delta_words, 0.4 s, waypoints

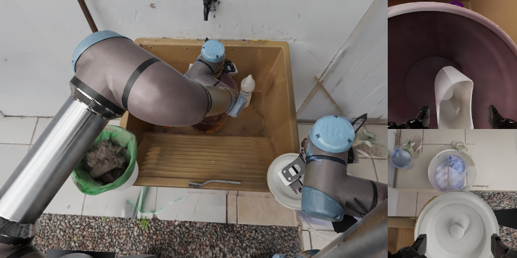R 312 797 194, 17 98 -1, -4 0 -100, 87. L 52 1011 611, 2 99 13, 21 -13 97, 81. Camera 1201, -2 92 39, 100 2 0

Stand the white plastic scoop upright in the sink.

R right 0 tipaway 0 open 1 L right 1 down 57 away 1 cw 1 close 1
